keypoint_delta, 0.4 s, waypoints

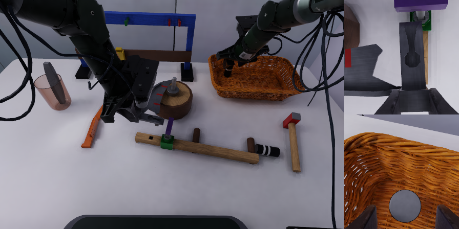R 219 361 550, -9 87 48, 97 -3 23, 48. L -78 337 295, 29 96 -5, -15 0 -99, 24. Camera 439, 2 76 65, 100 -3 0

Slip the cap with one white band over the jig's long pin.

R498516510498500501498500502 L500500500503500524496500477
